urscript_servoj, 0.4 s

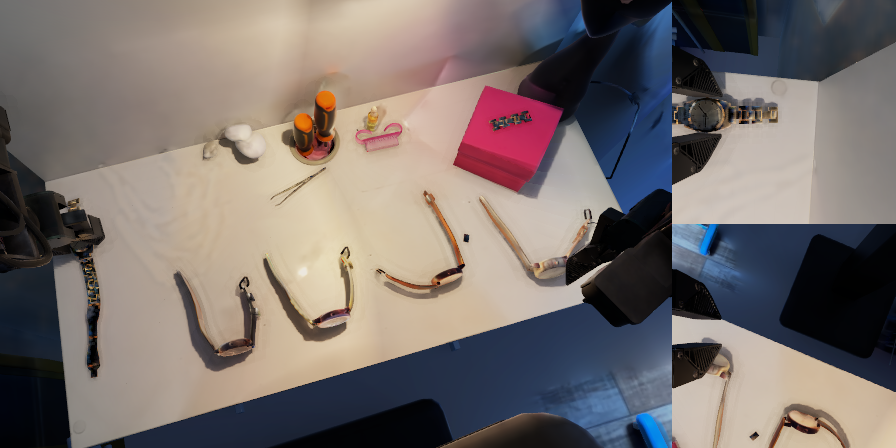R joints -79 -107 86 -151 -4 21 77, 224 -310 89, -4 10 -99, 93 38 0, 22. L joints -71 62 -74 -97 141 49 67, 470 289 17, 22 2 -98, 5 -100 0, 33. Camera 163 13 698, 33 -9 -94, -27 -96 0
servoj([-1.3800, -1.8731, 1.4962, -2.6405, -0.0638, 0.3620, 1.3475]) # right
rq_move(201) # right
servoj([-1.2330, 1.0748, -1.2862, -1.6882, 2.4619, 0.8559, 1.1701]) # left
rq_move(172) # left

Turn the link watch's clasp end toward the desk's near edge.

rq_move(200) # right
servoj([-1.2524, 1.0467, -1.2954, -1.6470, 2.4876, 0.8722, 1.1885]) # left
rq_move(134) # left
